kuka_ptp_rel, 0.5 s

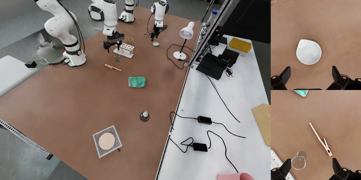R joints 7 -24 13 -160 8 136 44, 340 -412 170, 0 0 -100, -52 -86 0, 89. L joints -21 37 -18 -100 16 134 -33, 531 138 65, 0 0 -100, -23 -97 0, 89. Camera 828 -1091 760, -20 55 -81, 90 44 7

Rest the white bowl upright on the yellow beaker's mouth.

R: PTP_REL {A1 0.02, A2 0.00, A3 -0.02, A4 -0.01, A5 0.05, A6 0.01, A7 -0.07}
R: GRIP(88.6)
L: PTP_REL {A1 0.58, A2 1.26, A3 0.41, A4 1.04, A5 0.15, A6 0.22, A7 0.99}
L: GRIP(88.9)
